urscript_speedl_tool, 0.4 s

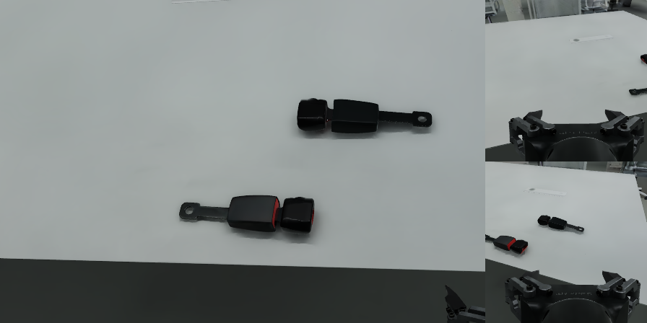R 160 682 284, -16 60 79, 98 0 19, 102. L -528 673 364, 26 57 78, 95 1 -33, 102. Camera 862, -14 82 56, 99 17 0

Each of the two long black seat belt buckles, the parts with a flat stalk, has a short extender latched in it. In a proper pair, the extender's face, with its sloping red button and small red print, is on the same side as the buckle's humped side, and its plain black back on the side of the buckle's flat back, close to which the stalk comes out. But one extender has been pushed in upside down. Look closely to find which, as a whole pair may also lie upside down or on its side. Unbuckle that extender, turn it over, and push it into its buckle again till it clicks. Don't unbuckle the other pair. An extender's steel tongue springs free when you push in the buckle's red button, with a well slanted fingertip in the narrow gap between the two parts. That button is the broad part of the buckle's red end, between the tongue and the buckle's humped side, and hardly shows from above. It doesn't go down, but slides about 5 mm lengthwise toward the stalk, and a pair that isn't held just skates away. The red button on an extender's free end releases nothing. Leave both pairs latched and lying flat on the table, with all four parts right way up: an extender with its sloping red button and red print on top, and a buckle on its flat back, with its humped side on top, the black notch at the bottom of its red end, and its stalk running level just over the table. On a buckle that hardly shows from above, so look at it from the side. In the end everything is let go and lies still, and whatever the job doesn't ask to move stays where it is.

speedl(in_tool([0.000, 0.000, 0.000, 0.00, 0.00, 0.00]), a=5) # right
rq_move(0) # right
speedl(in_tool([0.004, 0.065, 0.053, -0.14, -0.17, 0.26]), a=5) # left
rq_move(67) # left
